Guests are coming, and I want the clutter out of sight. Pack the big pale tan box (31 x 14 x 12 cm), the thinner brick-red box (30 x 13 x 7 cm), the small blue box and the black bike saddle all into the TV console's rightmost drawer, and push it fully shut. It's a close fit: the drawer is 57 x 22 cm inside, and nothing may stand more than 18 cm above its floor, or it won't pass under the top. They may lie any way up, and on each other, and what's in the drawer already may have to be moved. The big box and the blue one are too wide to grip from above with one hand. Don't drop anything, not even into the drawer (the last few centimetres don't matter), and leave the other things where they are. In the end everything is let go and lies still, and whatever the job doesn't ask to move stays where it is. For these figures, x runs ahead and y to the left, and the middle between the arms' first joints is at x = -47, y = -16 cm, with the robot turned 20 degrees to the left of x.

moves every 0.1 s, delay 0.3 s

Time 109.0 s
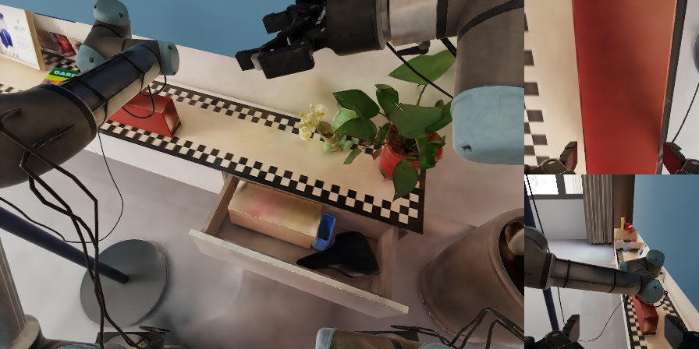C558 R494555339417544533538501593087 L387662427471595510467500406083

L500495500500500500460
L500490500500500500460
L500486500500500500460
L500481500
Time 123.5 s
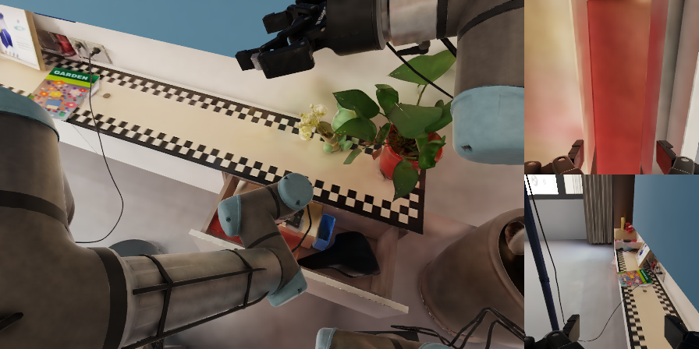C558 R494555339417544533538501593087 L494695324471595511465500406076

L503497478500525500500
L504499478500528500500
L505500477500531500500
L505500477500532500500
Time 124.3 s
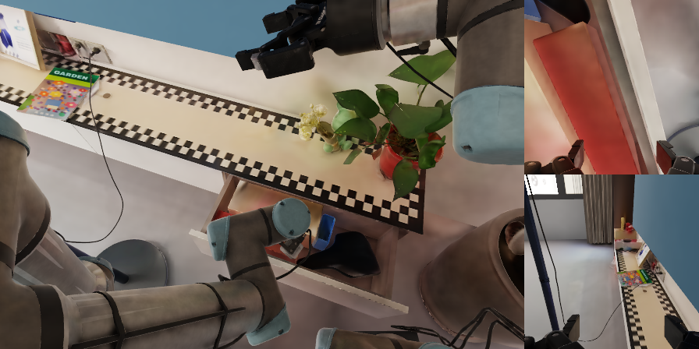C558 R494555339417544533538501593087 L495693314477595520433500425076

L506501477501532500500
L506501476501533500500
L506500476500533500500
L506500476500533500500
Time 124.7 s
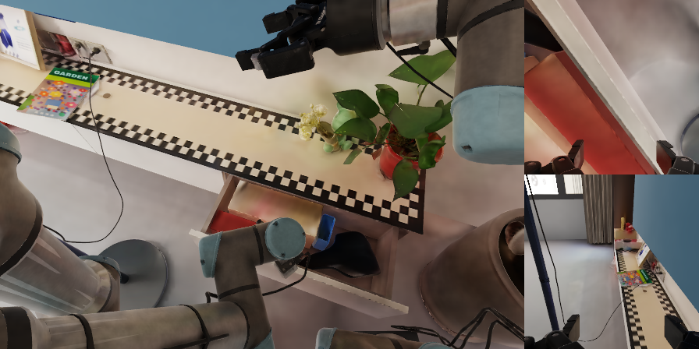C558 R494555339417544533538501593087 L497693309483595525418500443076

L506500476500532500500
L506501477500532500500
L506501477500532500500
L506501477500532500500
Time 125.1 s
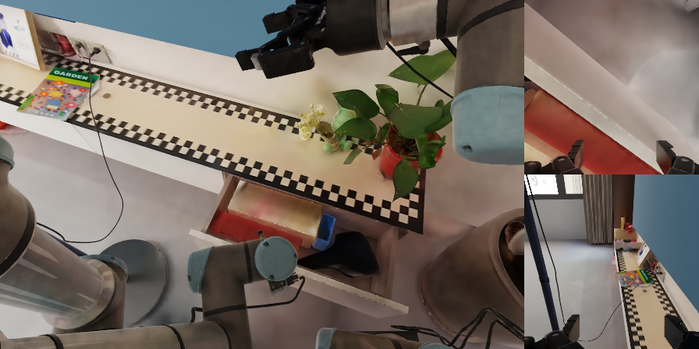C558 R494555339417544533538501593087 L498694302491595529404500471076

L505502478501531500500
L505503479501530500500
L505506482502527500500
L504509485502524500500
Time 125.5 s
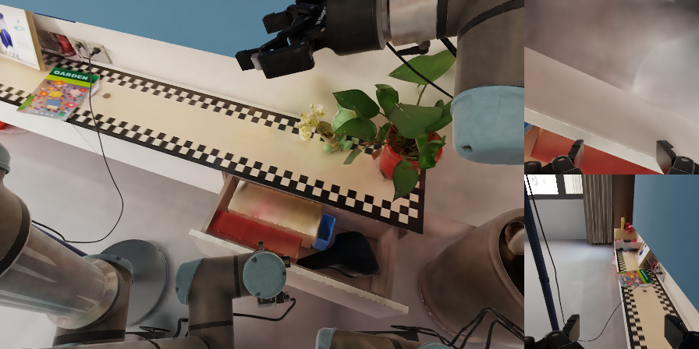C558 R494555339417544533538501593087 L500694297499595531400500497076

L503513490503519500500
L502516493504515500500
L502519497505512499500
L501521499505509499500
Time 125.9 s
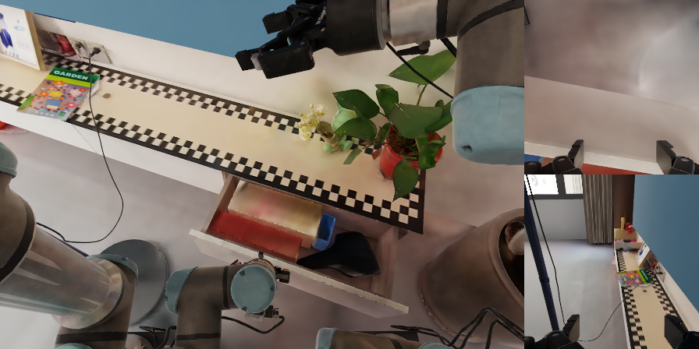C558 R494555339417544533538501593087 L501695293506595531401500517076

L501522502505508499500
L501523503505507499500
L501521506505505499500
L502520508505505499500
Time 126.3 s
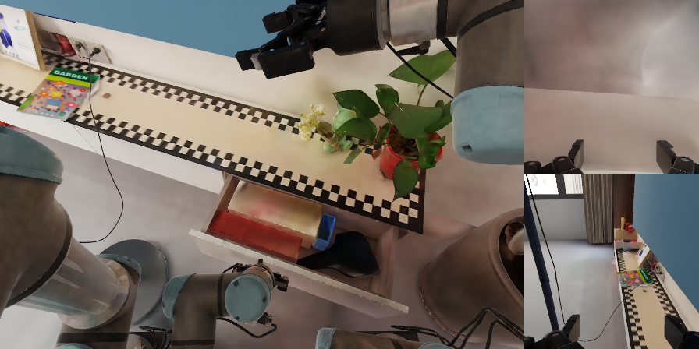C558 R494555339417544533538501593087 L501700292511593534404500529076

L503516512505503499500
L504513515505502499500
L505510518505501499500
L506507520504501499500
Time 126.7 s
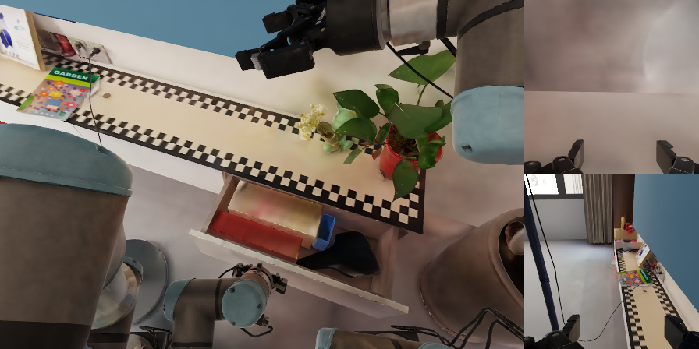C558 R494555339417544533538501593087 L502705294513592537406500533076

L507505522504500499500
L507505523504500499500
L508504524504500498500
L508504524504500498500
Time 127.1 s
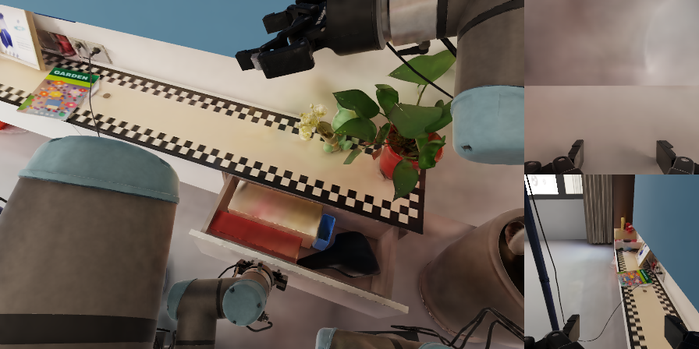C558 R494555339417544533538501593087 L503707298515590541406500534076

L508503524504500498500
L508503524504500499500
L508503524504500499500
L508503524504500499500
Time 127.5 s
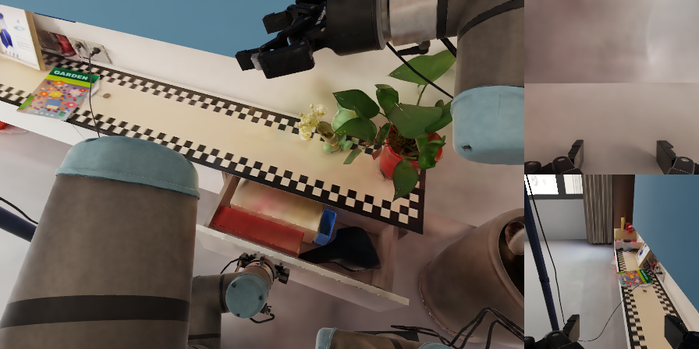C558 R494555339417544533538501593087 L505708303516589543406500534076

L508503525504500499500
L508503525504500499500
L507503525504500499500
L507502524504499499500
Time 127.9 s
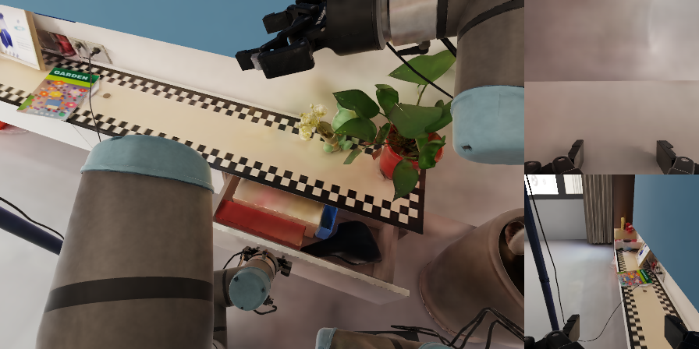C558 R494555339417544533538501593087 L508708309517587546406500535076

L507502524504499499500
L507502524504499498500
L507503524505500498500
L508503524505500498500
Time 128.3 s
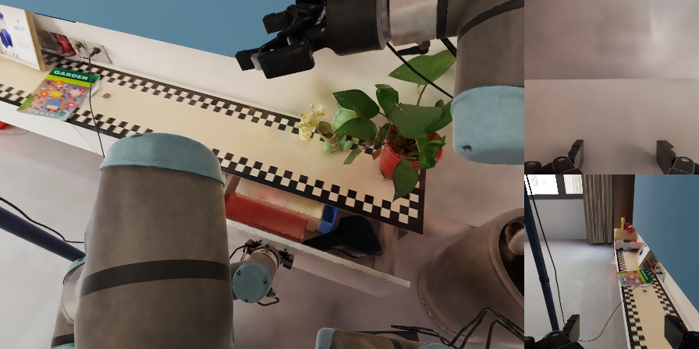C558 R494555339417544533538501593087 L510709314518585549406500534076

L508503524505500499500
L508503524504500499500
L508503524504500499500
L507503523504500499500
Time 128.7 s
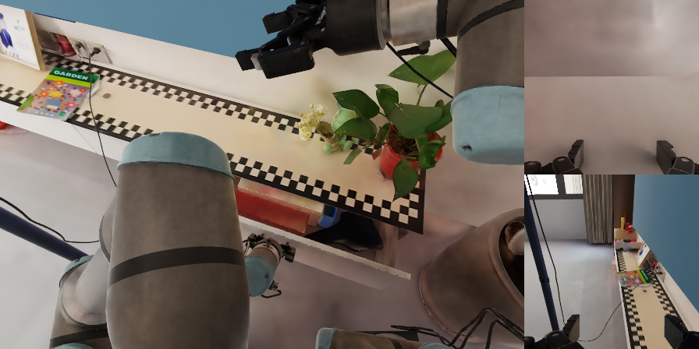C558 R494555339417544533538501593087 L512710320519583552406500534076

L507503523504500499500
L507503523504500499500
L507503524504500499500
L507502524504500499500
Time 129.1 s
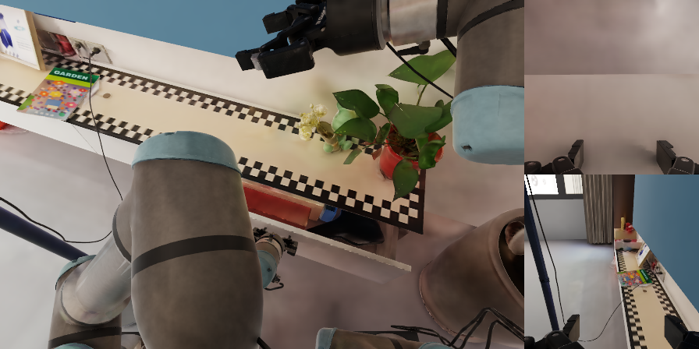C558 R494555339417544533538501593087 L513710325520581554406500535076

L507502524503499499500
L507502524503499499500
L507502524
L508502524502500499500
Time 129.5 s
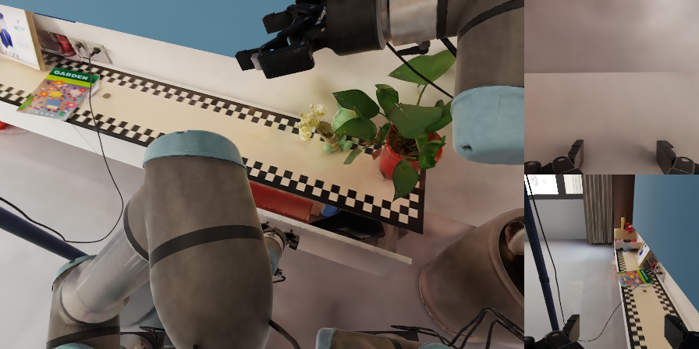C558 R494555339417544533538501593087 L516711331521579557406500535076

L508502524
L508502524502500499500
L508502524
L507501523
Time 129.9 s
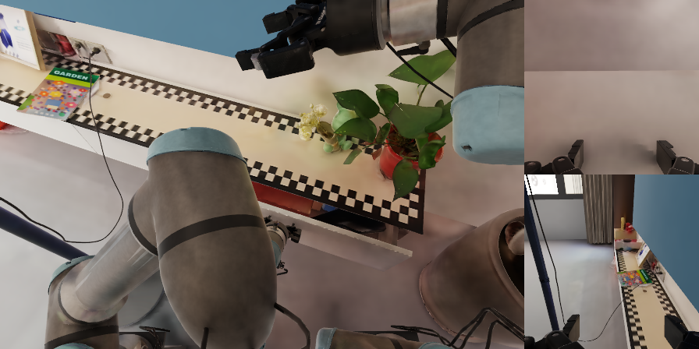C558 R494555339417544533538501593087 L518711336521578559406500534076

L505501518
L505501517
L505501516
L505501516
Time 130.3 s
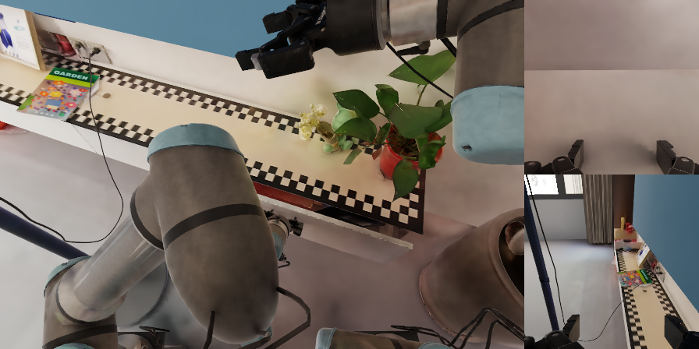C558 R494555339417544533538501593087 L520711342522577560406500534076

L504501515
L504501514
L504501513
L503501512
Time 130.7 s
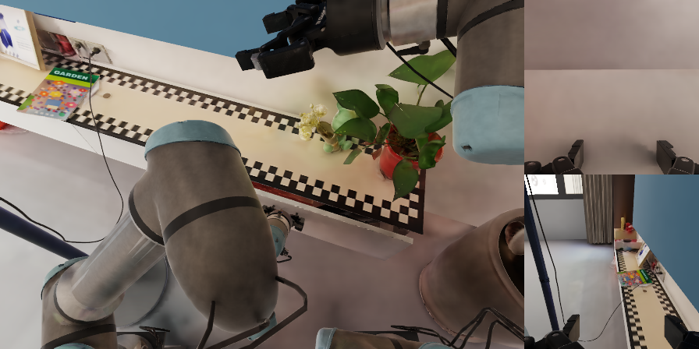C558 R494555339417544533538501593087 L521711345522577560406500534076

L503501511
L503501510
L502501510
L502501509
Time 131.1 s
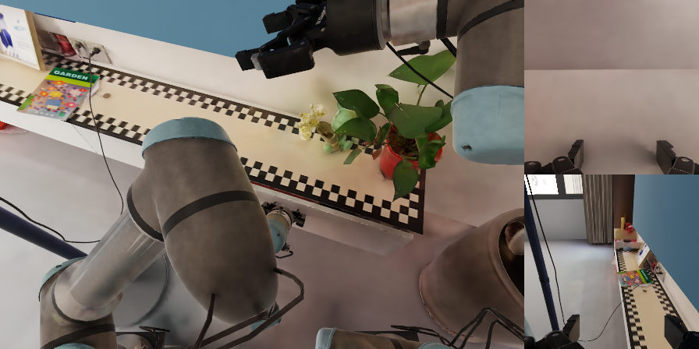C558 R494555339417544533538501593087 L522711348522577560406500534076

L502501508
L502502507
L501502506
L501502506
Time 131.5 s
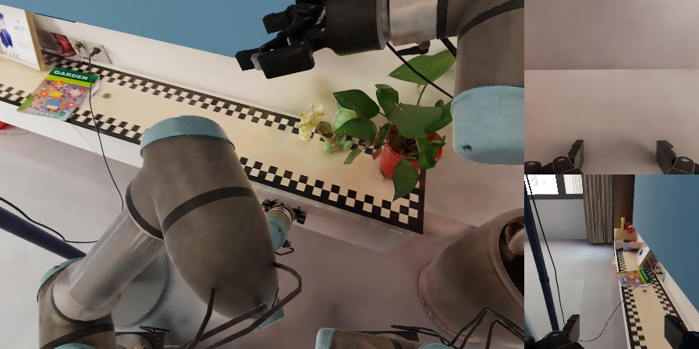C558 R494555339417544533538501593087 L523711350522577560406500534076

L501501505
L501501505
L501501504
L501501504
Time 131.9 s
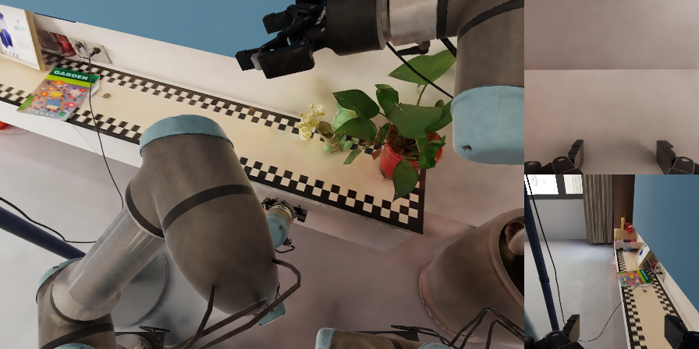C558 R494555339417544533538501593087 L523711352522577560406500534076

L501501504
L501501504
L501501505
L501501505
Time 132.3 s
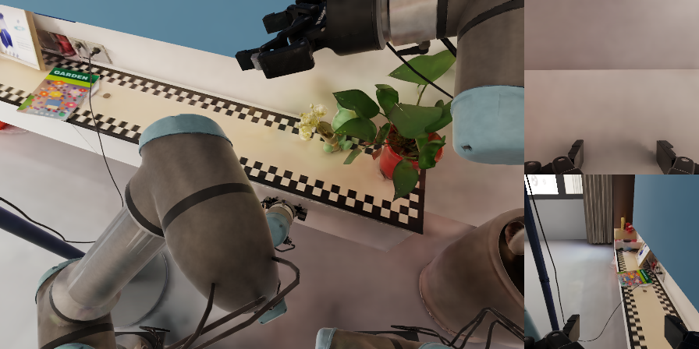C558 R494555339417544533538501593087 L524711353522577560406500534076

L501501505
L501501504
L500501503
L500501502
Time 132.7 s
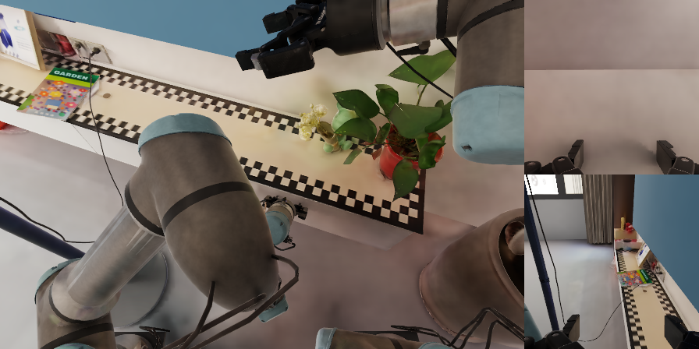C558 R494555339417544533538501593087 L524711354522577560406500534076

hold
hold
L500501501
L500501501
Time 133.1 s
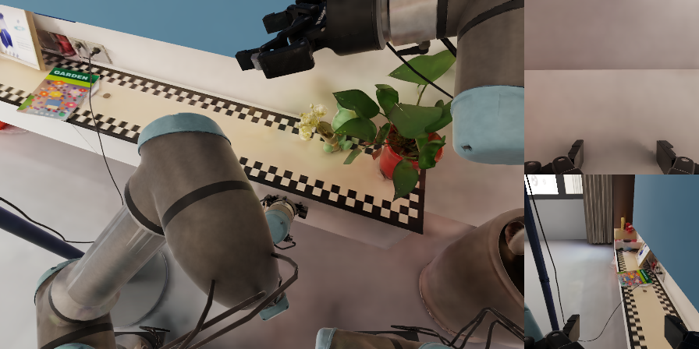C558 R494555339417544533538501593087 L524712355522577560406500534076

hold
hold
hold
hold
L500500501
L500500502
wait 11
L501499501
hold
L500494495499500500500
L498483480496500501500
L492469459491500503500
L484460439487500504500
L476457431485500505500
L475464437487500505500
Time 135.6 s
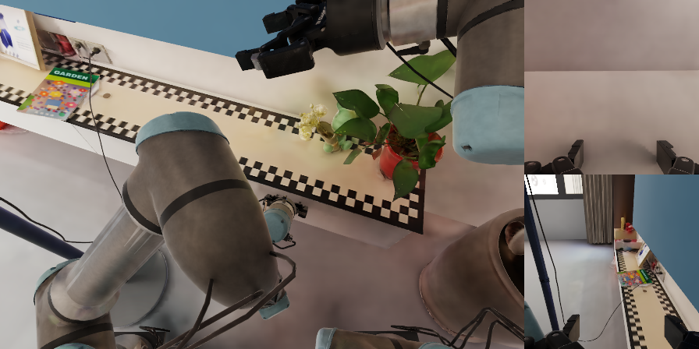C558 R494555339417544533538501593087 L524711354522578559406500534076

L480475454491500503500
L486485471494500502500
L492492484497500501500
L496496492
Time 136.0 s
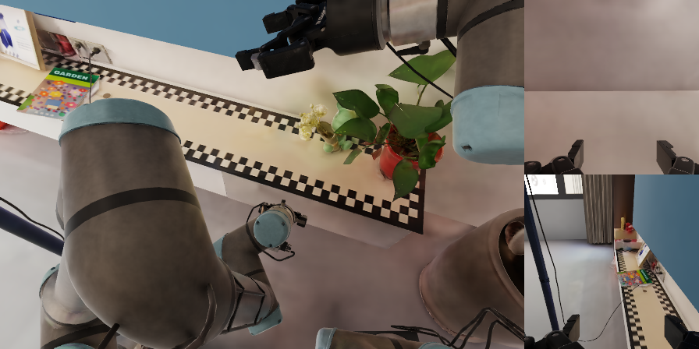C558 R494555339417544533538501593087 L519701340518585550406500534076

L498498496
L499499498
hold
hold
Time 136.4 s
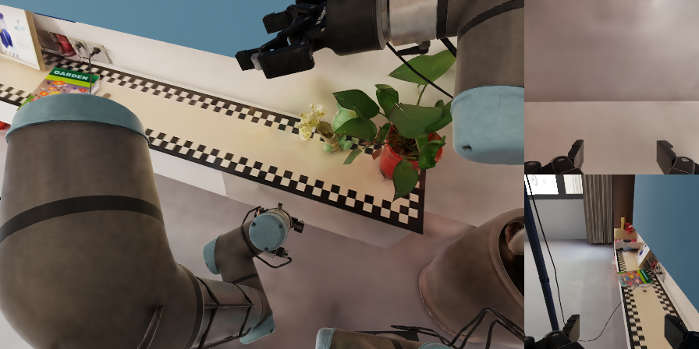C558 R494555339417544533538501593087 L517699334517587547406500534076

hold
hold
hold
hold
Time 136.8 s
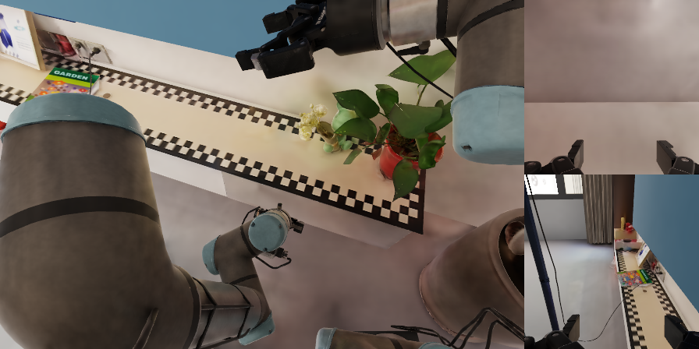C558 R494555339417544533538501593087 L516698334517587547406500534076

hold
hold
hold
hold
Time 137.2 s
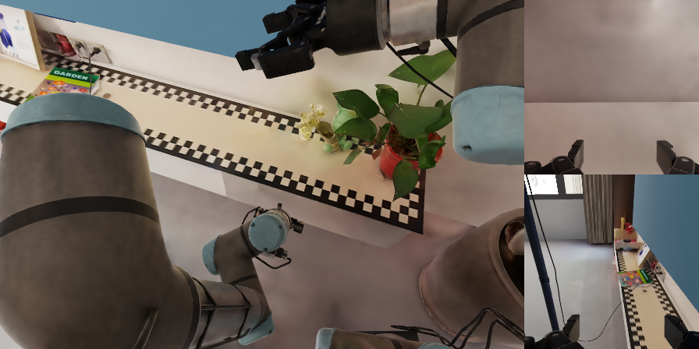C558 R494555339417544533538501593087 L516698334517587547406500534076

hold
hold
hold
hold
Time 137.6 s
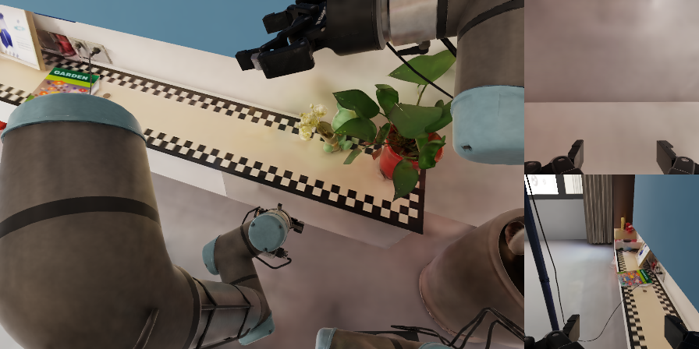C558 R494555339417544533538501593087 L516698334517587547406500534076

hold
hold
hold
hold
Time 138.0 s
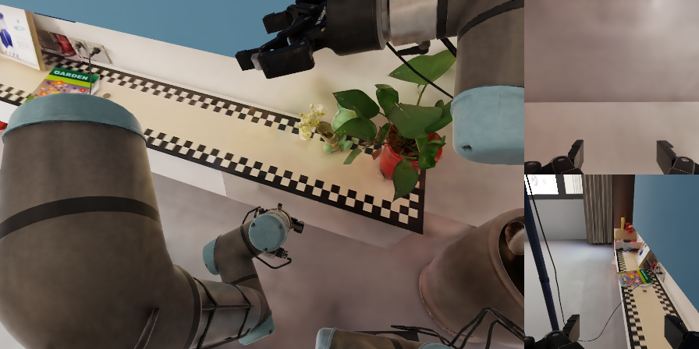C558 R494555339417544533538501593087 L517698334517587547406500534076

done
